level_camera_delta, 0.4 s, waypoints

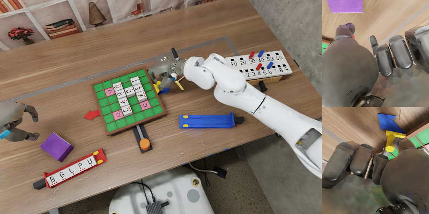R -10 724 451, 0 100 0, 42 0 -91, 14, tips -58 -151 228, -56 -173 228, -30 -138 133, -6 -138 135, 8 -150 123. L -387 633 237, 0 100 0, -33 0 94, 40, tips -67 141 221, -67 191 222, -35 150 122, -17 156 123, 5 158 114. Camera 783, 0 90 44, 100 0 0

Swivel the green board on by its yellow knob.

R503501501500500500520t495508503i497491503 L500500500500500500502t500501500i500499500l500500500
